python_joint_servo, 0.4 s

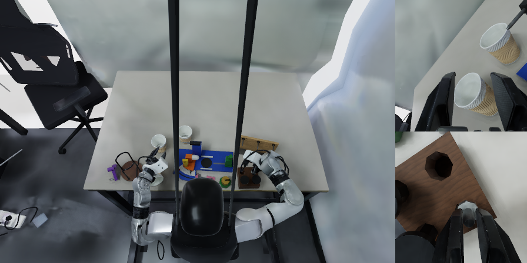R joints -53 -73 48 -1 20 50 63, 280 -231 54, 9 23 -97, 90 -44 -2, 10. L joints -2 29 19 -30 14 13 -42, 320 188 153, 93 -32 -18, -35 -63 -69, 35. Camera -117 3 1061, 51 3 -86, 3 -100 -2
right.servo_j([-0.933, -1.268, 0.844, -0.025, 0.350, 0.874, 1.107])
right.gripper.move(0.010)
left.servo_j([-0.032, 0.504, 0.324, -0.531, 0.239, 0.225, -0.737])
left.gripper.move(0.035)

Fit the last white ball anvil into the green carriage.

right.servo_j([-0.983, -1.301, 0.842, -0.045, 0.350, 0.905, 1.169])
right.gripper.move(0.000)
left.servo_j([0.007, 0.441, 0.216, -0.533, 0.238, 0.083, -0.706])
left.gripper.move(0.036)
